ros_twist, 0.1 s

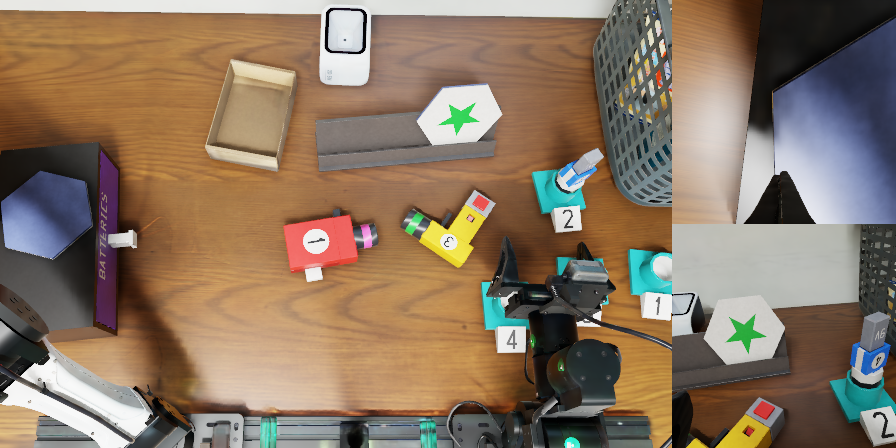R 243 -256 182, 100 -4 -8, -4 -100 -4, 98. L 294 509 139, 16 -10 -98, 25 -96 13, 0. Camera 26 34 900, 33 -2 -94, 0 -100 2

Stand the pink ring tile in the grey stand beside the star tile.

right_twist: {linear: {x: 0.000, y: 0.000, z: 0.000}, angular: {x: 0.00, y: 0.00, z: 0.00}}
right_gripper: {position: 0.098}
left_twist: {linear: {x: -0.008, y: 0.024, z: 0.000}, angular: {x: 0.02, y: 0.01, z: 0.06}}
left_gripper: {position: 0.000}
